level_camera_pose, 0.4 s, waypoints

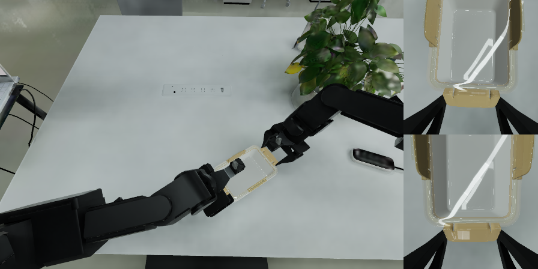R 218 517 218, -35 91 -22, -52 1 86, 62. L 46 505 113, 38 89 24, 53 0 -85, 62. Base. Camera 593, 0 87 49, 100 0 0
R554629305465591478448501586062 L511626278538589524553500415062 B500500500

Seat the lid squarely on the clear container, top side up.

R553629304465591478447500585088 L511628279537590524554501416088 B500500499
